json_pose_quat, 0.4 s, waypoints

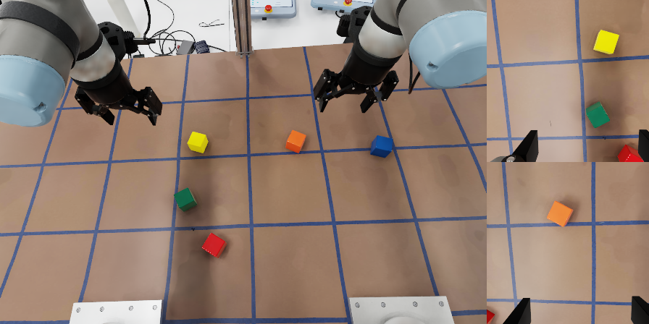R 499 -216 315, -4 10 -99, -1 -100 -10, 88. L 485 238 330, 2 5 -100, -4 -100 -5, 88. Camera 156 -21 808, 42 4 -91, -2 -100 -6
{"right": {"position": [0.499, -0.216, 0.315], "rotation": [0.050, -0.999, 0.006, 0.018], "gripper": 0.088}, "left": {"position": [0.485, 0.238, 0.330], "rotation": [0.024, -0.999, 0.021, -0.011], "gripper": 0.088}}

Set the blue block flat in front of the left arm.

{"left": {"position": [0.490, 0.338, 0.330], "rotation": [0.017, -1.000, 0.013, -0.003]}}
